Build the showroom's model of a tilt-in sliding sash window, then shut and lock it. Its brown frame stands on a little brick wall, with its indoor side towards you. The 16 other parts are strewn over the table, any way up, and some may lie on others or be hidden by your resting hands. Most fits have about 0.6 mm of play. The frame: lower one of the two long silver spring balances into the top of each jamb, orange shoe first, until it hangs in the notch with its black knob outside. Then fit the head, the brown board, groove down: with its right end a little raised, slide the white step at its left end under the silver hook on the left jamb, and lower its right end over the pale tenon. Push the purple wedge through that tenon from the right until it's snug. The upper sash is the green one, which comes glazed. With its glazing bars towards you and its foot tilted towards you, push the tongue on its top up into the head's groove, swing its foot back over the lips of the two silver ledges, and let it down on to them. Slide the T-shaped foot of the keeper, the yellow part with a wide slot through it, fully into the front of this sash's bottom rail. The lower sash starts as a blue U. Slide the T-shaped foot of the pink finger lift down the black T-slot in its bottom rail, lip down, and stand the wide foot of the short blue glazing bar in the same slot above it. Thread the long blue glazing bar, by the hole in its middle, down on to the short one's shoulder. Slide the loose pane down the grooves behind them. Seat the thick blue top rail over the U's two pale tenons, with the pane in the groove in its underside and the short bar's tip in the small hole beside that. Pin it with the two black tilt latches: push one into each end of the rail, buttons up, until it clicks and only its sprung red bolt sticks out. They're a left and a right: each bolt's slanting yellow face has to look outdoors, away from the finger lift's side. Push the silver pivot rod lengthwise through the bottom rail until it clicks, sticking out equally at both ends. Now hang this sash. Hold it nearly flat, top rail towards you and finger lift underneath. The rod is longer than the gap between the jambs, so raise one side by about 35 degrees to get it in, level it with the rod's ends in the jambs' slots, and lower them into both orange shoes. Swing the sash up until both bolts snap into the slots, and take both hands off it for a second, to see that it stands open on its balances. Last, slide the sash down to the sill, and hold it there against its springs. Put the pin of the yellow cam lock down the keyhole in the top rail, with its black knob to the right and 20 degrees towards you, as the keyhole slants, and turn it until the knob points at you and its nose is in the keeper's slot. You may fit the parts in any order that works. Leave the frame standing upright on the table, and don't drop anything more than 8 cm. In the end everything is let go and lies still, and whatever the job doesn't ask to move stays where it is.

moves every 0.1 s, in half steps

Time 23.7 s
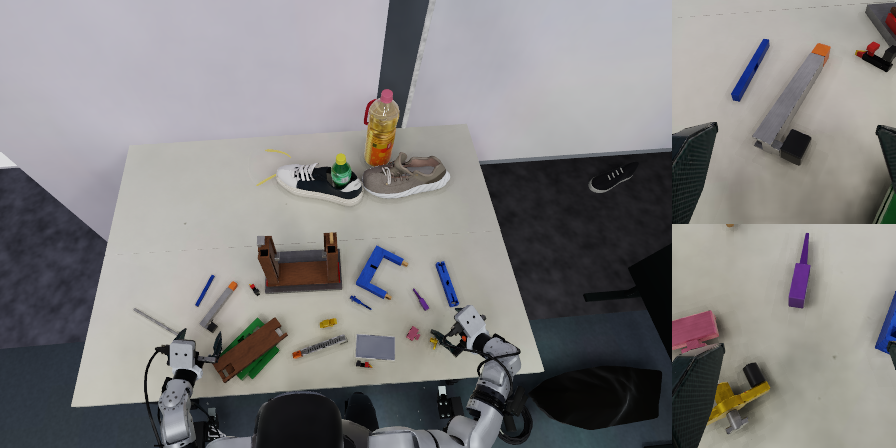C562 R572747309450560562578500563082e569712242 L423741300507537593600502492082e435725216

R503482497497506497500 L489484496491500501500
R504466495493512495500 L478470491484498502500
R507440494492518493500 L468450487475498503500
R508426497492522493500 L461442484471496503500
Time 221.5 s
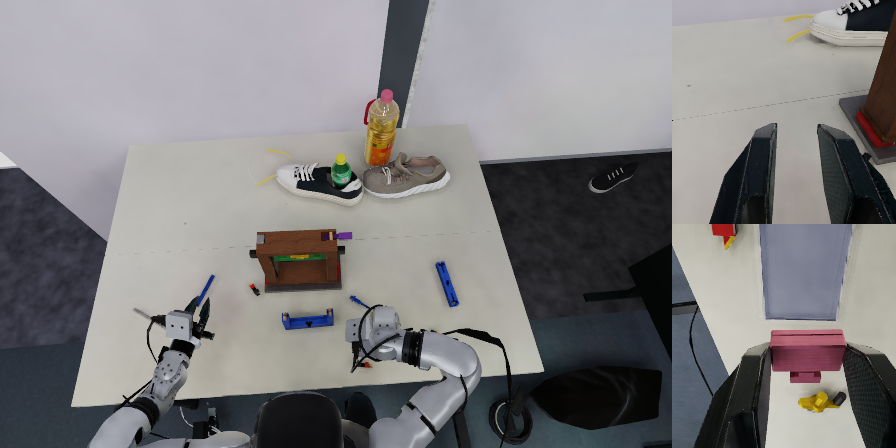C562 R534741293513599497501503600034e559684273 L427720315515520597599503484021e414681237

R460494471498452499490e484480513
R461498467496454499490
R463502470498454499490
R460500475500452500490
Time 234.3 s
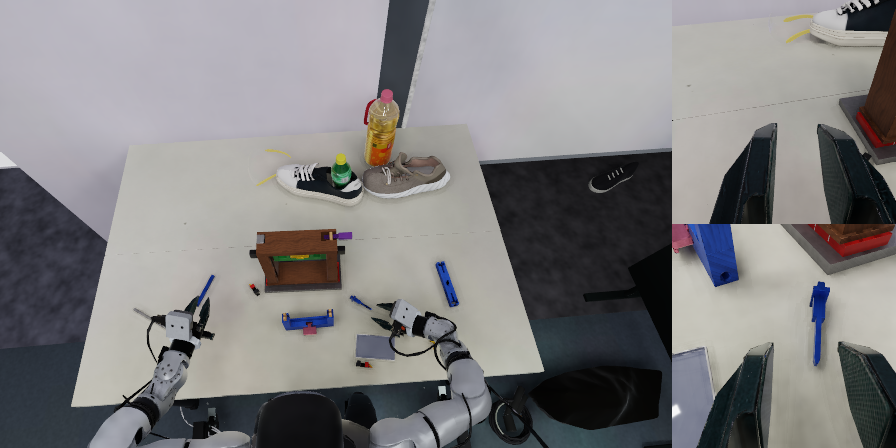C562 R529748314417540540541494591032e567701260 L427720314515520597599503484021e414681237

R516506509497512507500
R513508505497512507500
R513506505497512507500
R513508505497512507500
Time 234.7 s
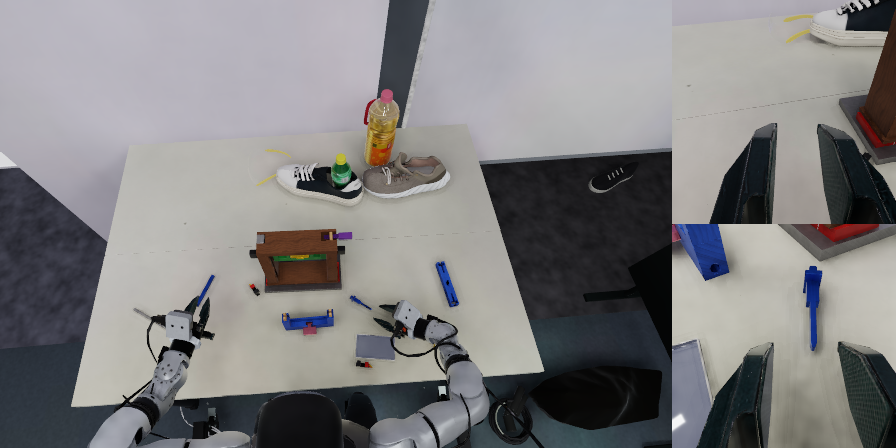C562 R530750314418538543546498589032e567703260 L427720314515520597599503484021e414681237

R513508505497510507500
R511504504499508504500
R509498506499506502500
R507494505
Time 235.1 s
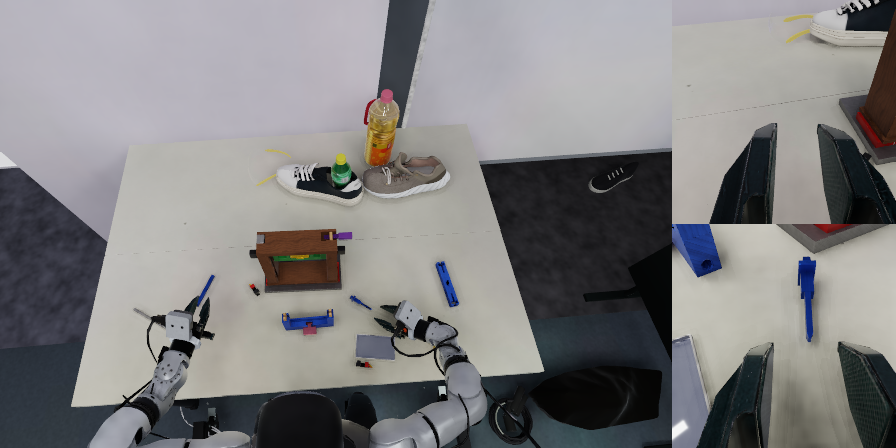C562 R531752315419538544548500588032e566704260 L427720314515520597599503484021e414681237

R507494503
R507494503
R507494505
R505496504
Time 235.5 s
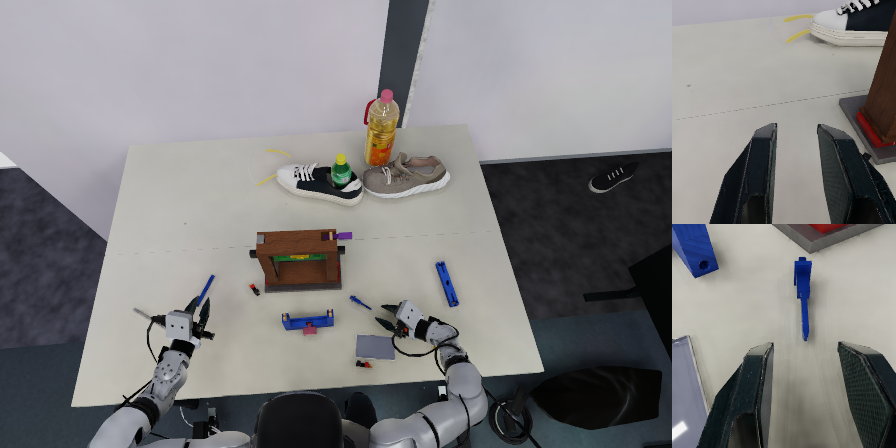C562 R531751315419538545549500587032e566704260 L427720314515520597599503484021e414681237

R504498501
hold
hold
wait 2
R485508511502500501494
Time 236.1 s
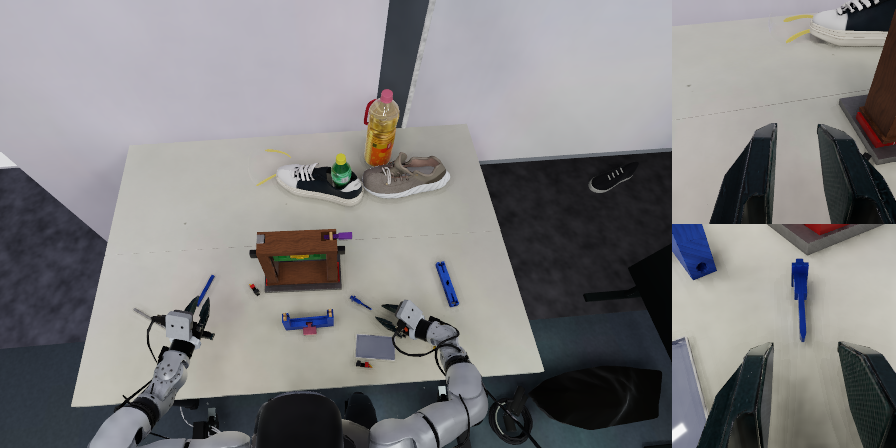C562 R531751315419537546550500587031e566704260 L427720314515520597599503484021e414681237

R467516523502500501494
R462518526
R470518520
R474516516
